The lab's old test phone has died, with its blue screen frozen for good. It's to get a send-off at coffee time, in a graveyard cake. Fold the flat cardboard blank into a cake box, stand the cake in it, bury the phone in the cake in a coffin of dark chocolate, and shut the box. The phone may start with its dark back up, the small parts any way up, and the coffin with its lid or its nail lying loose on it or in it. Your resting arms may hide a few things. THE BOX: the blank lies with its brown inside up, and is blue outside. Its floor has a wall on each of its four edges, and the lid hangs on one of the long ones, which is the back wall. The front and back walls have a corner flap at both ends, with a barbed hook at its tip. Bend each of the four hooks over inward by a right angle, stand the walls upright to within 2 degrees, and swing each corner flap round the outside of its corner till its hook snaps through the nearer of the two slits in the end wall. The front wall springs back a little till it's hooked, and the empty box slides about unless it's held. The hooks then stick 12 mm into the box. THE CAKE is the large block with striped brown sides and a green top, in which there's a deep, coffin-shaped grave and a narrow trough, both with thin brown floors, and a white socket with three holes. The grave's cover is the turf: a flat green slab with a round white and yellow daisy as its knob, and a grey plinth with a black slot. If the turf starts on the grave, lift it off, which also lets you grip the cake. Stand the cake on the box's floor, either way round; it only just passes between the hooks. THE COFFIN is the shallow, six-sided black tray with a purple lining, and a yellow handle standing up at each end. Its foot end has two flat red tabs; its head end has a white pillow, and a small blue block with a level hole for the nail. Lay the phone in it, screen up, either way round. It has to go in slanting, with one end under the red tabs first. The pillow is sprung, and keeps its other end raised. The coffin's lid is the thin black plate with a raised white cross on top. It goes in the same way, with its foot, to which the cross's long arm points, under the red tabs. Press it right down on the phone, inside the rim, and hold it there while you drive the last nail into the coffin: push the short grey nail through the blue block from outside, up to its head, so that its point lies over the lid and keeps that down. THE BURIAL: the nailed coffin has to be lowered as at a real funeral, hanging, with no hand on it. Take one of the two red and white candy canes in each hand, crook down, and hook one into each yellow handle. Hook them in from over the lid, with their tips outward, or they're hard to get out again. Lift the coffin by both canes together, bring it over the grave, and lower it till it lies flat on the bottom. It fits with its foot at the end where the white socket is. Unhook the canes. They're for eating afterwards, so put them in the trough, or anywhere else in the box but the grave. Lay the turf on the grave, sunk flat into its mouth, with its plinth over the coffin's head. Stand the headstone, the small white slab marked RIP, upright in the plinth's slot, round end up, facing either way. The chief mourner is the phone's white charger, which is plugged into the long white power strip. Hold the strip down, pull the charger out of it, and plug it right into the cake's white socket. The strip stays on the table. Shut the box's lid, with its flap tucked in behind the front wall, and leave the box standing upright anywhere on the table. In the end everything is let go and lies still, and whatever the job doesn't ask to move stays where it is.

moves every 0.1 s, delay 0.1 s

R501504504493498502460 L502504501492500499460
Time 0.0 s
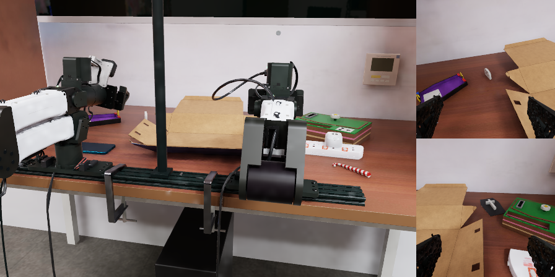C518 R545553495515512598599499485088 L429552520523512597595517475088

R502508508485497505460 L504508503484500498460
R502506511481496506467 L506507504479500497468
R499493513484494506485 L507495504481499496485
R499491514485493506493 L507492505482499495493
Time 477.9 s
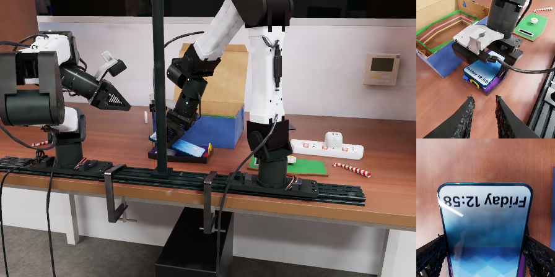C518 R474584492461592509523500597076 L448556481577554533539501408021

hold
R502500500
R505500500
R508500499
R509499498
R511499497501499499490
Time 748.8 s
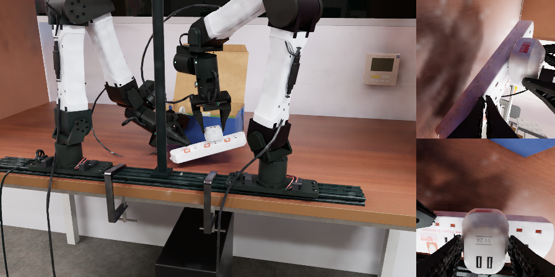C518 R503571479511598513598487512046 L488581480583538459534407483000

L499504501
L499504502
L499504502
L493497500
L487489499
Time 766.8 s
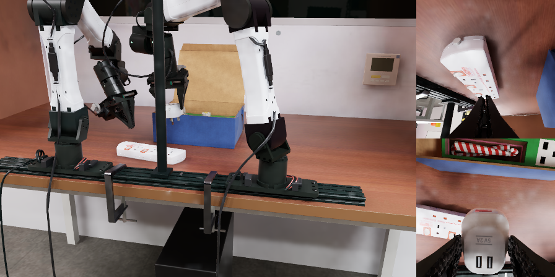C518 R476558495511597521599492487046 L445574502544585472559496581000

R515479513499467504490 L503481511520518495500
R514483513499467504490 L505488508520520494500
R514485512498466504490 L507489508521521494500
R514486511498466504490 L509490508521522493500
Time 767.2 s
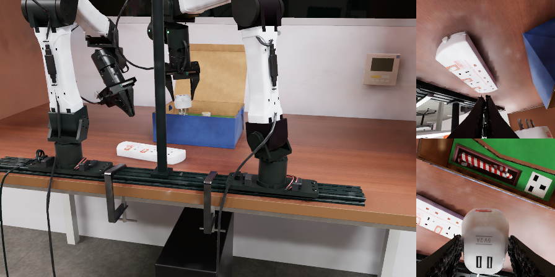C518 R482554500504598521599493514046 L445568505546587480568480570000

R514486511499466504490 L511490509522522492500
R513486511499466504490 L512491509522523492500
R513486511500466505490 L513491508522523492500
R512486511500466506490 L513492506522523492500
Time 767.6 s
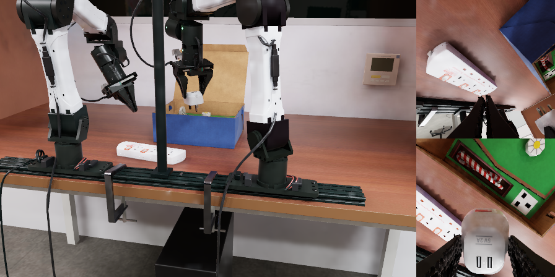C518 R489553505500598518591493541046 L447565508549586489577463551000

R512485512500466506490 L513493505522523492500
R511484512501466506490 L513495504521523492500
R509484515502466507490 L513498502520523492500
R509486516501466507490 L513500500519524493500
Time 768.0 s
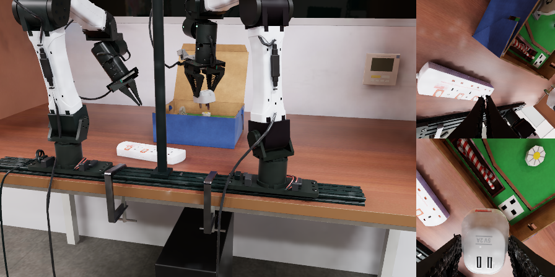C518 R497552508495599513576495565046 L451561512555584499581447526000

R509490516500466507490 L513501498519524493500
R509496517500466507490 L513501499520524493500
R509499517500466507490 L513501498520524493500
R509501517501466507490 L513501498520524492500
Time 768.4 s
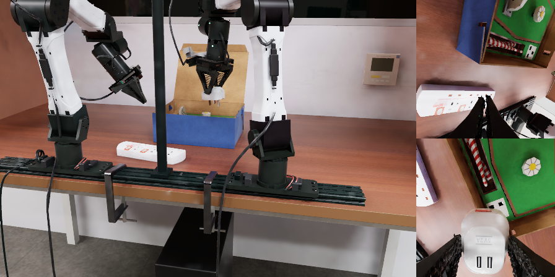C518 R505551512490599507551499586046 L454560515561579504579439496000

R509502518501466507490 L513501498520524492500
R503499513501474507490 L513501498520523492500
R496496510502483507490 L513502499520523492500
R492493507503490507490 L513503499520523492500
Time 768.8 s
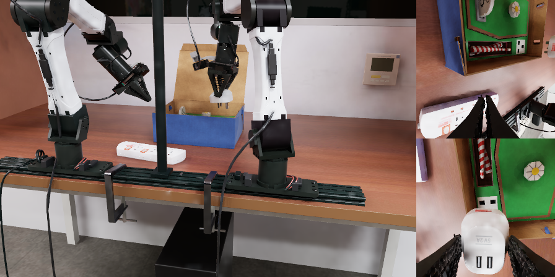C518 R509554515488599503531501595046 L457558517567574506572436472000

R491492506503494507490 L513503499520523492500
R492493506502496506490 L512506498519523493500
R492493505502497506490 L512508498518523493500
R492493505502498506490 L512509498518523493500
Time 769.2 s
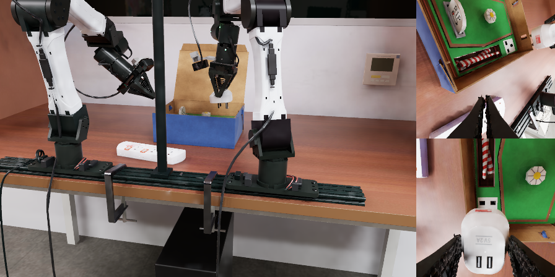C518 R509554515488599503526500597046 L460557518574567507559440446000

R492493505502498506490 L513509499519523492500
R493493505501498506490 L513508499520523492500
R493493505501498506490 L512508498520523492500
R492493506502498506490 L512508498520523491500
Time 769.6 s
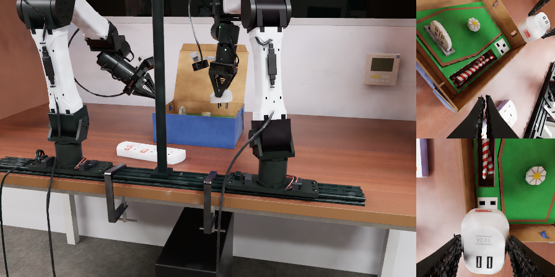C518 R509554516488599503525500597046 L464557520580560503540450423000

R492493505502498506490 L512508500520523491500
R492493505501498506490 L512507501521522491500
R492493505501498506490 L512504504522522490500
R492493506502498506490 L513501506524522490500
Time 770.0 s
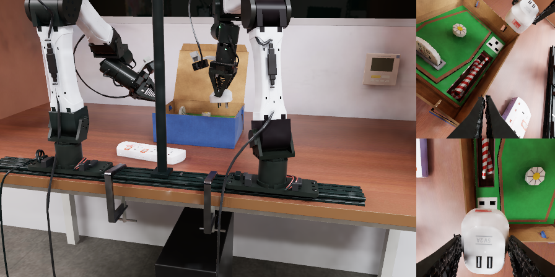C518 R509553516488599503525500597046 L466560520584555497523460412000

R492494506502498506490 L513501507525522489500
R492494505501498506490 L513502505524521490500
R493494504501498506490 L512503504522520490500
R492494505501499506490 L510502503519517491500
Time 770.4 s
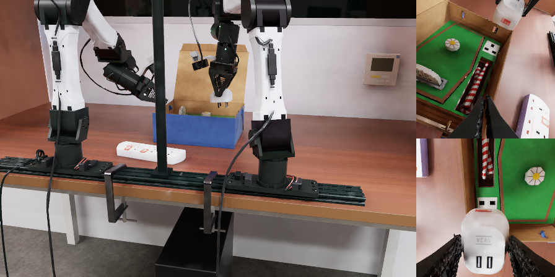C518 R509553516488599503525500597046 L469561523587549491501480402000

R492494505502499506490 L510503503517516492500
R492494505502499506490 L510503502516515492500
R493494504501499506490 L510504503516515492500
R493494504501499506490 L509503500513512493500
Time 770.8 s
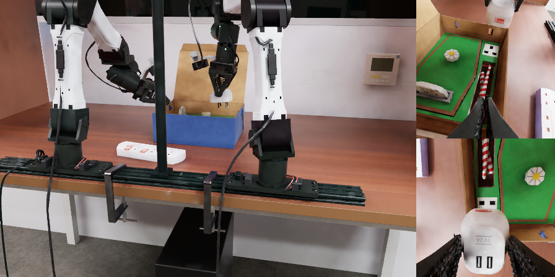C518 R509553516488599503525500597046 L470562525588546487490492401000

R493494504501499506490 L508502498509509495500
R493494504501499506490 L507500497506506496500
R493494504501499506490 L506500497503504497500
R492494505501499506490 L506501497502504497500
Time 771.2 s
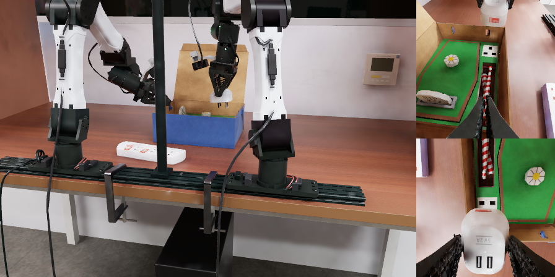C518 R509553516488599503525500597046 L471562526588544485484500401000

R492494505501499506490 L506501497501503497500
R494495505501499505490 L506501497501503497500
R495496504501499505490 L505502496501503498500
R495497504501499505490 L505502496500503498500
